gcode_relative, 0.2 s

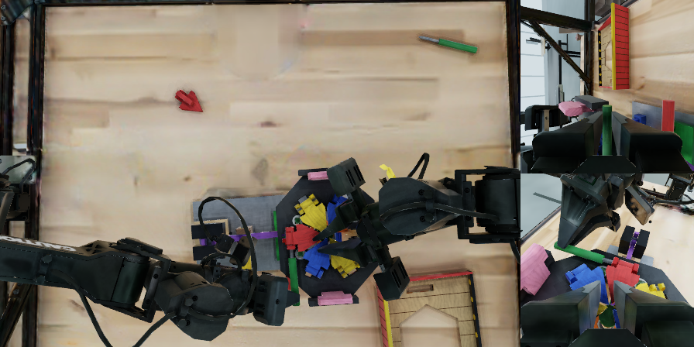R -58 -69 183, -31 77 -56, 91 41 5, 13. L -138 -22 169, -19 -85 -50, -3 51 -86, 10. Camera 3 -4 870, 5 3 -100, 0 -100 -3

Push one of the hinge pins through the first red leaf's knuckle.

T1 G91 G1 X0.0 Y0.0 Z0.0 A0.0 B0.0 C0.0 S12.4
T2 G91 G1 X3.5 Y-0.3 Z0.0 A0.0 B0.0 C0.0 S0.0
